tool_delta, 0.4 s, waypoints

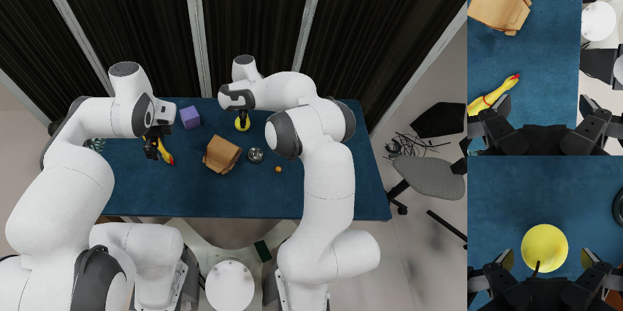R 33 1018 796, 1 100 -3, -2 -3 -100, 85. L -252 790 504, 2 100 -2, -4 -2 -100, 85. Camera 1090, -1 86 51, 100 1 0

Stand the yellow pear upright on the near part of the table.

R499497512503500500460
